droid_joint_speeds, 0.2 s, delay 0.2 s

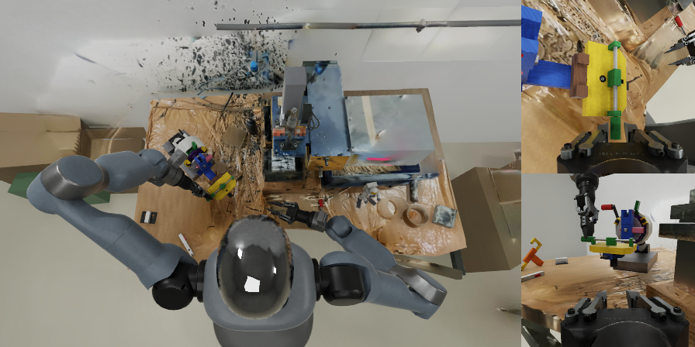R joints -74 35 -4 107 31 22 -29, 300 -40 77, 36 92 -16, 93 -37 -1, 27. L joints 102 52 -29 -109 -109 20 40, 326 204 135, -16 -51 -84, -61 -62 49, 22. Camera -16 -15 1283, 36 1 -93, -1 -100 -1

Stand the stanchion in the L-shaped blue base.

[0.00, 0.00, 0.00, 0.00, 0.00, 0.00, 0.00, 0.74, 0.02, -0.03, 0.03, 0.04, 0.51, -0.31, 0.20, 0.73]
